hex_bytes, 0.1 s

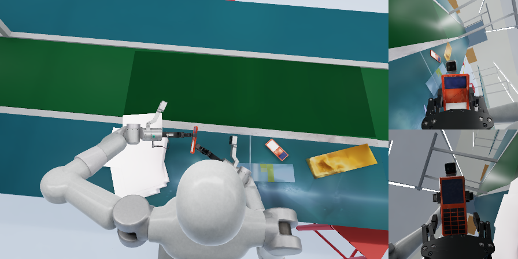R 32 1099 371, -81 -35 46, -19 92 35, 71. L 10 1074 416, 98 18 6, 19 -91 -36, 52. Camera 1308, 2 92 38, 100 -2 0

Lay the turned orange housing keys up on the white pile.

80080181D800800800000800800800800800800761
